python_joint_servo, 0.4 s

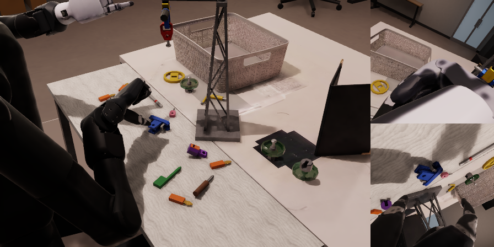R joints -32 -13 54 -22 -103 1 38, 382 76 87, 70 11 -70, 27 87 41, 86, tips 6 72 173, 7 173 175, -12 101 122, -23 102 121, -37 101 123. L joints -30 64 -26 -45 99 3 -5, 402 200 333, 97 -3 -25, 8 -91 42, 43, tips 29 102 164, 31 168 168, 30 111 106, 50 114 101, 65 118 97. Camera 47 -779 683, 39 72 -58, 88 -48 -1
right.servo_j([-0.555, -0.228, 0.943, -0.385, -1.794, 0.011, 0.655])
right.gripper.move(0.086)
right.move_thumb(0.006, 0.072, 0.173)
right.move_index(0.007, 0.173, 0.175)
right.move_middle(-0.012, 0.101, 0.122)
right.move_ring(-0.023, 0.102, 0.121)
right.move_little(-0.037, 0.101, 0.123)
left.servo_j([-0.531, 1.123, -0.450, -0.793, 1.721, 0.058, -0.093])
left.gripper.move(0.043)
left.move_thumb(0.029, 0.102, 0.164)
left.move_index(0.031, 0.168, 0.168)
left.move_middle(0.030, 0.111, 0.106)
left.move_ring(0.050, 0.114, 0.101)
left.move_little(0.065, 0.118, 0.097)

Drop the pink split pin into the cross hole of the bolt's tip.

right.servo_j([-0.656, -0.167, 0.961, -0.185, -1.897, -0.029, 0.723])
right.gripper.move(0.093)
left.gripper.move(0.049)
left.move_thumb(0.029, 0.103, 0.164)
